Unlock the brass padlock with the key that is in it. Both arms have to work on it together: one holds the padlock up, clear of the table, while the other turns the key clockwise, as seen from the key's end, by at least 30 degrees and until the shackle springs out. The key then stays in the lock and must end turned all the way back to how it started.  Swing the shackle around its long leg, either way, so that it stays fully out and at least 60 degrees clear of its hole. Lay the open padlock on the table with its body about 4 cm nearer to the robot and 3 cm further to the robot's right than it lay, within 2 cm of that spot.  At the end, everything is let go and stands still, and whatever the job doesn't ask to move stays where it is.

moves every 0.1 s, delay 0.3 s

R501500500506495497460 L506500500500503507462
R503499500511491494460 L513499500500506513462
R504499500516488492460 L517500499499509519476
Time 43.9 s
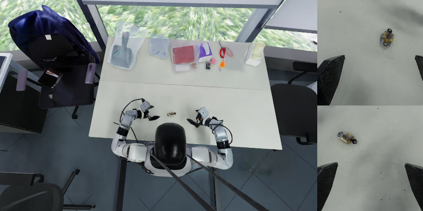C571 R548742313438560551572518567083e582715245 L496744319584547527545467417084e442724264

R504498501517487491469 L515503498499509521495
R504498501517486491481 L514505498498509522500
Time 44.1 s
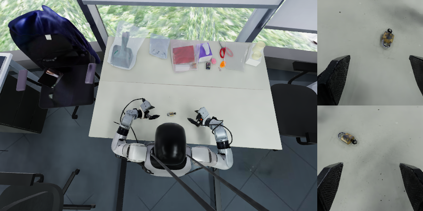C571 R548742313437558551570513570050e582715244 L498743320583551525544470415051e443724267

R504499500517486491493 L513505498499508522500
R504499499517486491500 L513506498499508521500
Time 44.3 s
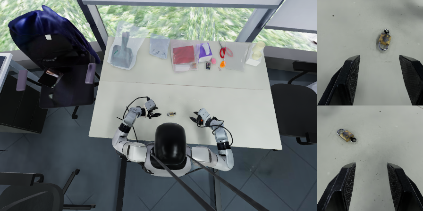C571 R549742313436556553565503576026e582715243 L502743319578559519541475412046e444722273

R504499499517486491500 L513506498499508521500
R503499499517486491500 L513507499499507521500
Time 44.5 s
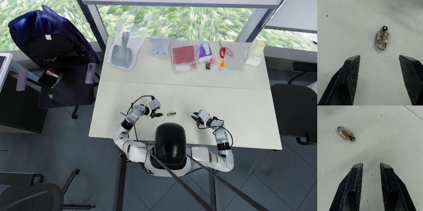C571 R550742313435555553559492581020e582714242 L505743319571568515538480410046e446719279

R504500499517486491500 L512509501499507522500
R503499499517486492500 L511511502499507522500
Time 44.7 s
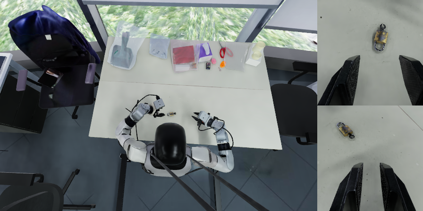C571 R551741313433553553551481584020e582715242 L509743318564576511534485407046e450717285

R503499499517486492500 L510512503500506522500
R503499499515487492500 L509512503500506521500
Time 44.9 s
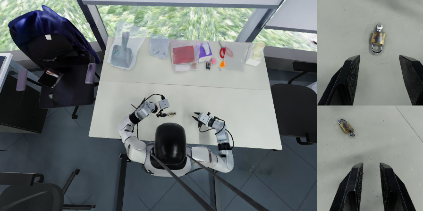C571 R551741313432551553543470585020e582715242 L512744317556583507530488405046e455713290

R503500498513489493500 L507511502500505518500
R502500499511491494500 L506510502499504515500
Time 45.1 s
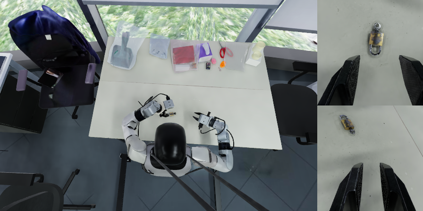C571 R552741313431550552534459584020e581716242 L515745317545589505526492404046e460710295

R501500499507494497500 L503507502500502509500
R501499499505495497500 L502504503501501507500
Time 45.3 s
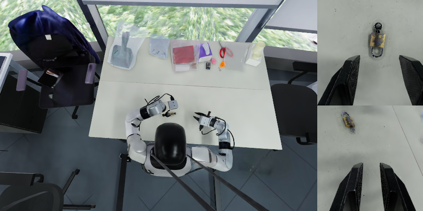C571 R553741313430549551526451583020e581716243 L517747318535593504522496403046e465707298

R501499499505495498500 L504502504501502506500
R501499499506495497500 L506501505502503508500
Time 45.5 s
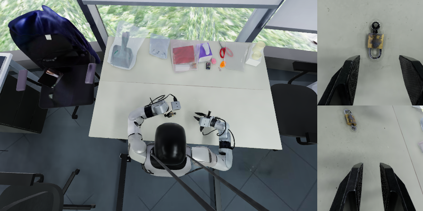C571 R553741313429548551521446581020e581717244 L517749317529596502520496402046e468705299

R501499499507494497500 L506502505502503508500
R501500499507494497500 L507503505502503507500
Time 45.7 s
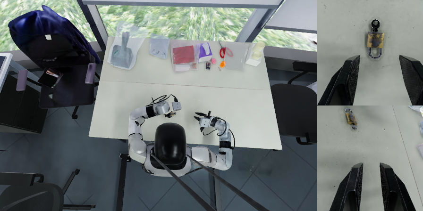C571 R553741313428548550518443580020e581717245 L518750317526597502519497402046e470704300

R501499500505496498500 L504501505502502505500
L502499506502500502500e505490503
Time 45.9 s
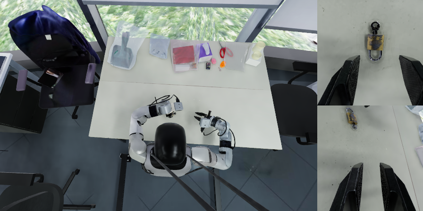C571 R553741313428548550515440579020e581717245 L519751317521598502517498401046e473703300

L501497507e501492502
L502496504
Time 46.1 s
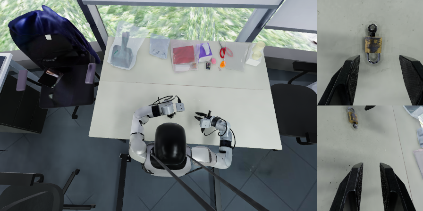C571 R554741313427547550512437577020e581717246 L520752316517599500515498401046e475702300

L502496505
L502496505
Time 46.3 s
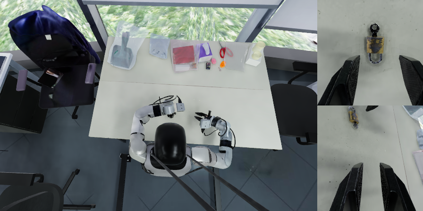C571 R554741313427547550511436576020e581717246 L520752317516599501516498401046e476701301

L501496505
L501497503
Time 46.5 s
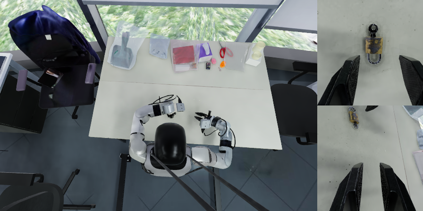C571 R554741313427547549511436576020e581717246 L520752317516599501516498401046e476700301

L501498502
hold
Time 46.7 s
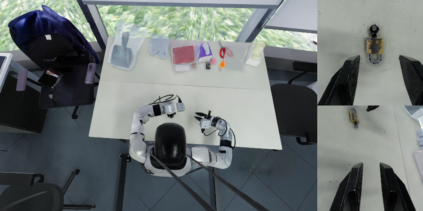C571 R554741313427547549511436576020e581717246 L520752317516599502516499401046e476700301

hold
hold
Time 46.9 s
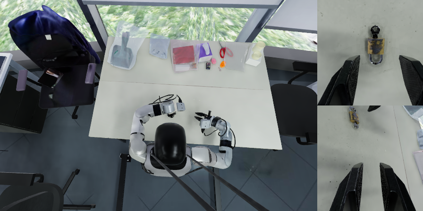C571 R554741313427547549511436576020e581717246 L520752318517599502516500401046e476700301

hold
hold
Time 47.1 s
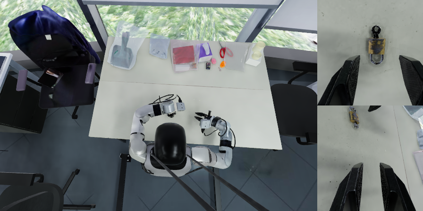C571 R554741313427547549511436576020e581717246 L520751318517599502516500401046e476700301

L502506501
L503512502500501500500
L503511501
L501513501
L501513500
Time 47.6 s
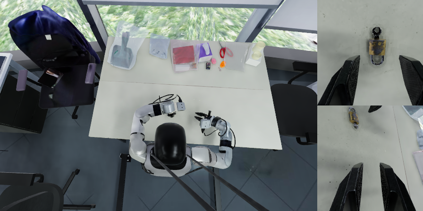C571 R554741313427547549511436576020e581717246 L521752318518598502516499401046e476700301

L501514500
L501510500e502498500
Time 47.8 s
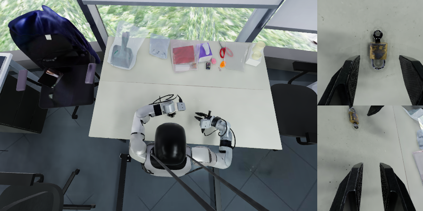C571 R554741313427547549511436576020e581717246 L521754319518598502515500401046e477701301

L501509500e502497501
L501510496
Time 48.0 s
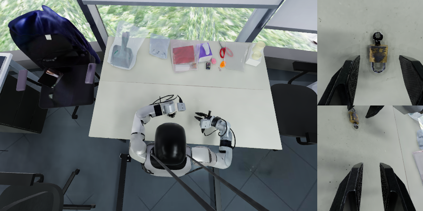C571 R554741313427547549511436576020e581717246 L522756318518598502515499401046e477701300

L500511497
L501511497
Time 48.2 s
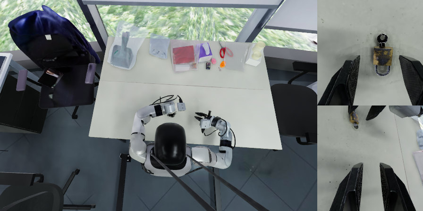C571 R554741313427547549511436576020e581717246 L522757319517598504515501401046e477701300

L501509497
L500506497
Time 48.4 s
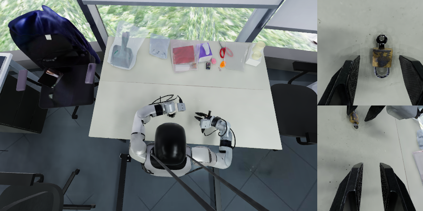C571 R554741313427547549511436576020e581717246 L522758320517598504516501401046e478701300

L499504497
L499504497
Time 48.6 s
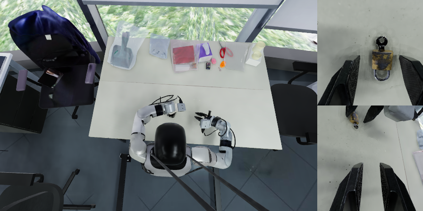C571 R554741313427547549511436576020e581717246 L522759319518598503515501401046e478701300

L499504497
L499504497
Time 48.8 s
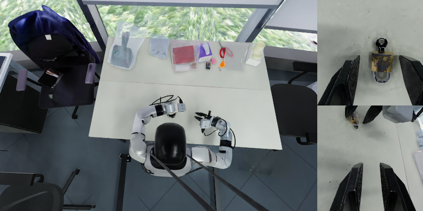C571 R554741313427547549511436576020e581717246 L522759319518598503516500401046e478701300

L499503498
L500501498
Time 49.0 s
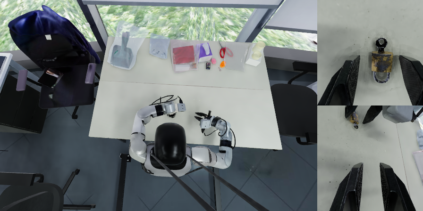C571 R554741313427547549511436576020e581717246 L522760319518598503515500401046e478702300

hold
hold
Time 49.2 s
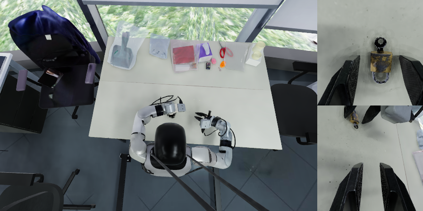C571 R554741313427547549511436576020e581717246 L522760319517598503515500401046e478702300

hold
hold
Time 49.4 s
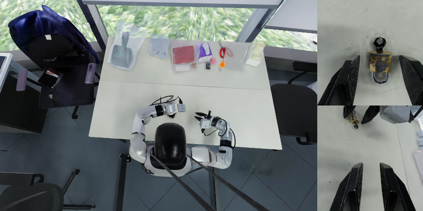C571 R554741313427547549511436576020e581717246 L522760319517598502515500401046e478702300

L500500500500501500464
L500500500500501500464
L500500500500501501477
L500500501500500500486
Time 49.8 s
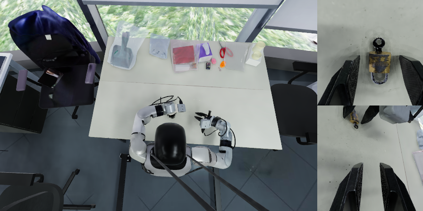C571 R554741313427547549511436576020e581717246 L522760319517598502515500401033e478702300

L499500502500500500486
L499500502501500500486
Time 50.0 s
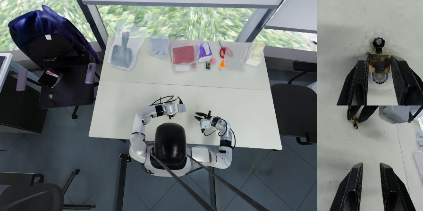C571 R554741313427547549511436576020e581717246 L522760318517599502514500401024e478702300

R496498496504497498500 L502486499499505497490
R492496493508494496500 L504472496496511493490
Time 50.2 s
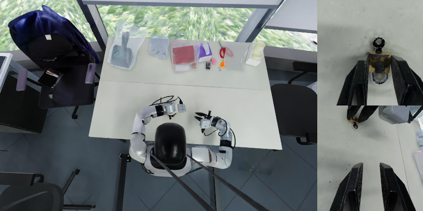C571 R554741313427547549511436576020e581717246 L522760318517599502514500401024e478702300

R489496491511491494500 L507471493494516489490
R488496490511491494500 L509479489492518488490
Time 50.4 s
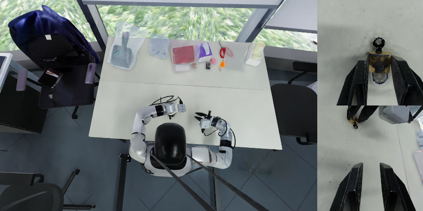C571 R553740313426546549510436576020e581717246 L522759318517598501513499401024e477700301

R489496490511491494500 L511487487491519487490
R489496490512491494500 L510488490492519487490
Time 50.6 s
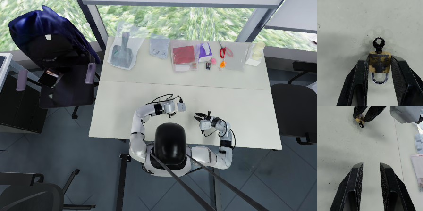C571 R552739311426546549504431572020e581717245 L522753319522597498505497400024e475697301

R488497490512490493500 L509489493494519487490
R488497489512490493500 L509490494494518487490
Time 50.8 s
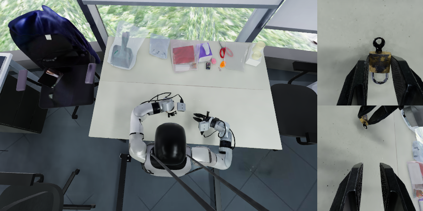C571 R550738310425545547498426568020e580717245 L524751315529595488494490401024e473695302

R487498490512491494500 L509490494494518487490
R487498491512491494500 L508490494494518487490
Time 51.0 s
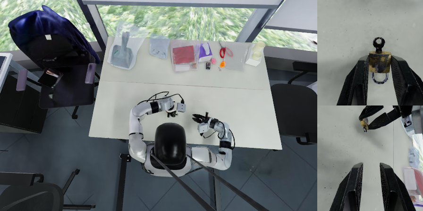C571 R548737308424545546492422562020e580718244 L525750313534592480482485403024e471695302

R485501494511491494500 L507491493494518487490
R484502495511490494500 L507491493493518487490
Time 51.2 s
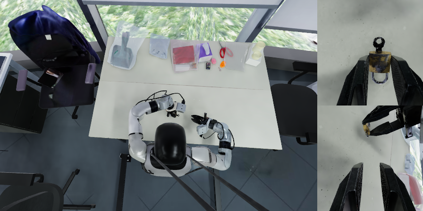C571 R546736307423545545485418555020e580718244 L527748312538588472470483406024e471695302

R488503498507494496500 L506493495495512491490
R490505499505495497500 L504495499498506494490
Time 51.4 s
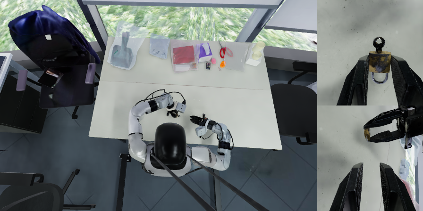C571 R544736306422544544479415548020e579719244 L528747311541584465460482410024e471696302

R490507501503497498500 L502496501
R489507502503497498500 L502497500
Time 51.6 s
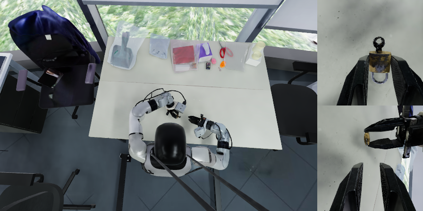C571 R541736306421544543474413542020e578720245 L529746309542580458450481415024e472697302

R490509501501497498500 L502497500
R491508501502497498500 L502497500
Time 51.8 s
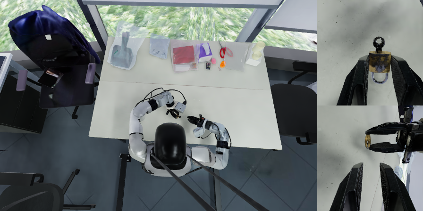C571 R540736306421544543472412539020e577721245 L529746309542580457449482416024e472697302

R490507501502497499500 L502497500
R490508501501497499500
